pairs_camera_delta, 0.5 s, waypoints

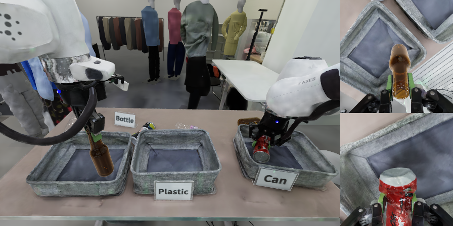R 369 135 586, -3 84 54, 88 28 -38, 44. L -218 61 412, -3 83 55, 78 36 -51, 29. Camera 494, 3 -83 -56

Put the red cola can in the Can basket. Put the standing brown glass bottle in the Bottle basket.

R: position x=-2 y=+20 z=+13 rotation rx=+0.1 ry=-0.1 rz=+0.2 grip=-40 | L: position x=+0 y=+18 z=+12 rotation rx=+0.0 ry=+0.3 rz=-0.1 grip=-29
